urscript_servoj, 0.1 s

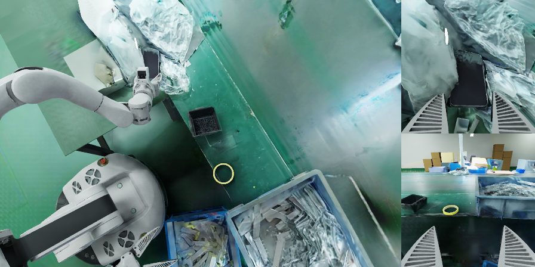R joints -127 4 8 -163 5 -17 6, 339 -260 170, 93 0 -38, -1 -100 -1, 119. L joints -50 29 140 -92 -172 -43 63, 606 381 50, 29 57 -77, 88 -47 -3, 83. Camera 570 -110 1247, 8 13 -99, 86 -51 1
servoj([-2.2178, 0.0642, 0.1359, -2.8379, 0.0840, -0.3052, 0.1047]) # right
rq_move(2) # right
servoj([-0.8708, 0.5144, 2.4515, -1.5998, -3.0059, -0.7456, 1.0990]) # left
rq_move(79) # left

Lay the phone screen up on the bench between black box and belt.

servoj([-0.8619, 0.5167, 2.4491, -1.5828, -3.0066, -0.7294, 1.0892]) # left
rq_move(76) # left
